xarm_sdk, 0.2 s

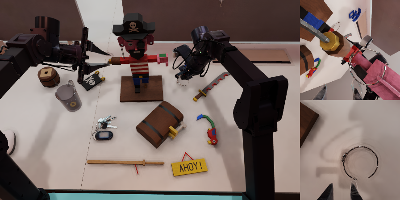R 500 -143 63, 19 28 -94, 60 -79 -11, 17. L 436 140 224, 33 -81 -49, 65 -19 74, 28. Camera -21 -14 690, 54 2 -84, 2 -100 -1
right.set_servo_cartesian([499.7, -143.1, 63.1, -173.4, -18.6, 34.9])
right.set_gripper_position(167)
left.set_servo_cartesian([436.5, 140.4, 224.1, 123.6, 27.5, 39.0])
left.set_gripper_position(269)

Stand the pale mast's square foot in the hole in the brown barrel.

right.set_servo_cartesian([498.8, -142.6, 62.1, -171.1, -17.8, 30.1])
right.set_gripper_position(162)
left.set_servo_cartesian([419.4, 135.3, 216.3, 134.5, 25.2, 46.8])
left.set_gripper_position(273)
